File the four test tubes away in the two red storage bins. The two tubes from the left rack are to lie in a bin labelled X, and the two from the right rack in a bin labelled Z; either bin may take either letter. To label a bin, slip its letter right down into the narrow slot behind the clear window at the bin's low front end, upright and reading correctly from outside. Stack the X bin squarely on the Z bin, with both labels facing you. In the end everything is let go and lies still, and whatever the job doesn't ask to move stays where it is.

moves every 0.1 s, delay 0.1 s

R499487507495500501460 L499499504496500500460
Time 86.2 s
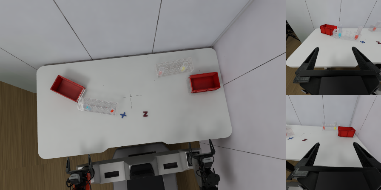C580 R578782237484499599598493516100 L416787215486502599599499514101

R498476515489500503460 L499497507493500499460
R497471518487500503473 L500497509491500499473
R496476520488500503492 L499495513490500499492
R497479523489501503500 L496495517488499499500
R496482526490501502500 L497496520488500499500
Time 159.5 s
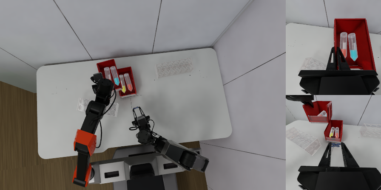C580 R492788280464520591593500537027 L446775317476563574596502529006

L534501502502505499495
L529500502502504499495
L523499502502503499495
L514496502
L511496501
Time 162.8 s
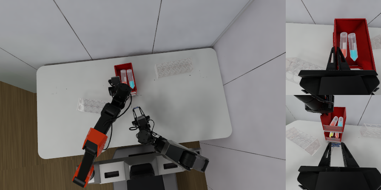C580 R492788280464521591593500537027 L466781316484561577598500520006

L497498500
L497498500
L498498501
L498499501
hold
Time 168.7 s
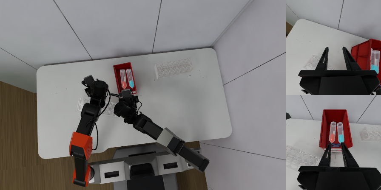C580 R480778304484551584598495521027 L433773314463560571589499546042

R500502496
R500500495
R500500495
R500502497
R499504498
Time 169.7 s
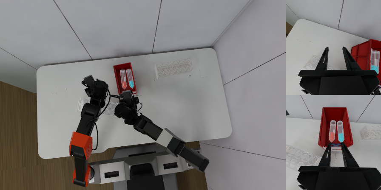C580 R480780303484551585598496520027 L433773314463560571589499546042

R499501498
hold
R499500499
R500499499
R500498499
R500499498
R500502498
R500503499
R501503500
R501502500
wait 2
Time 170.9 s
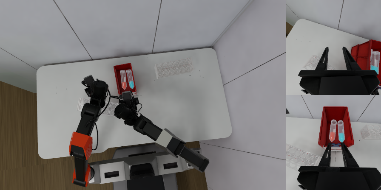C580 R480780302484551585598496521027 L433773314463560571589499546042

hold
R500503501501500500500
R500506501502500500500
R501506501
R501506501501500499500
R500506502502500499500
R500505502
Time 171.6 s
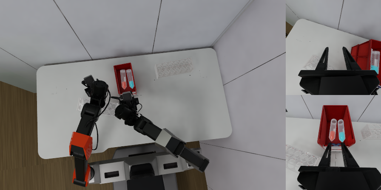C580 R480782302484549586598496520027 L433773314463560571589499546042

R501504501
hold
hold
hold
hold
R500500501500500500516
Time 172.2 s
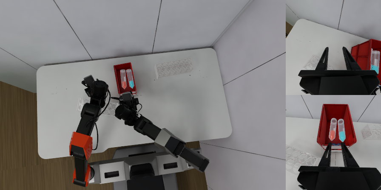C580 R480783302484548586598495520027 L433773314463560571589499546042

R500500501500500500515
R500500501500500500510
hold
hold
hold
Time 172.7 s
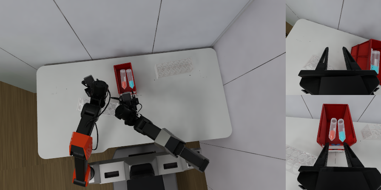C580 R480784303484548586598495521042 L433773314463560571589499546042

hold
R502494488
R504489477
R504485471
R503485474
R503490479
R502494488
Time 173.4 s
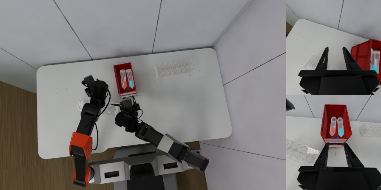C580 R482779293484548586598495520042 L433773314463560571589499546042

R502495490
R502495490
R502494489
R501494490
R502495492
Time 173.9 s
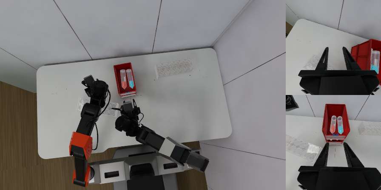C580 R483777289484548586598495521042 L433773314463560571589499546042

R501496492
R502496491
R501496493
R501497496
R500498498
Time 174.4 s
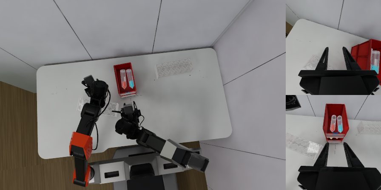C580 R483776286484548586598495521042 L433773314463560571589499546042

R500498498
R500498499
R500498499
hold
hold
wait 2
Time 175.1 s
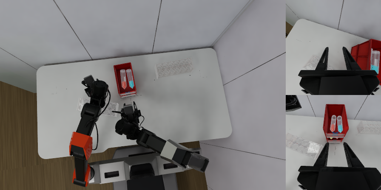C580 R483775286484548586598495521042 L433773314463560571589499546042

hold
hold
hold
hold
hold
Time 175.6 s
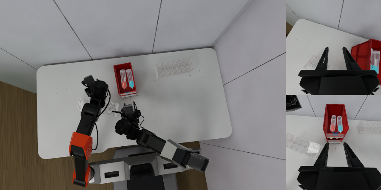C580 R483775286484548586598495521042 L433773314463560571589499546042

hold
hold
hold
hold
hold
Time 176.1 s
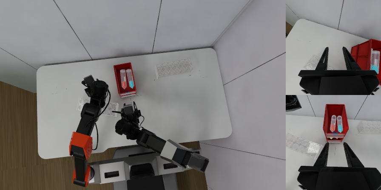C580 R483775286484548586598495521042 L433773314463560571589499546042

done
